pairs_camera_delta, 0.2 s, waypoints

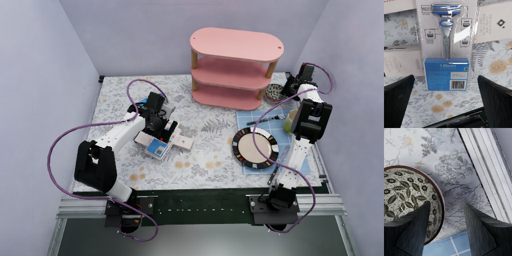R 518 -180 1159, 17 -16 97, 90 43 -9, 47. L -149 37 972, 18 22 96, 88 41 -26, 90. Camera 957, -2 -51 -86

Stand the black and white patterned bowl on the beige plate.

R: position x=-1 y=+2 z=+2 rotation rx=+0.1 ry=+0.0 rz=-0.2 grip=-1 | L: position x=-4 y=+0 z=-12 rotation rx=-0.7 ry=-0.9 rz=+0.0 grip=+1
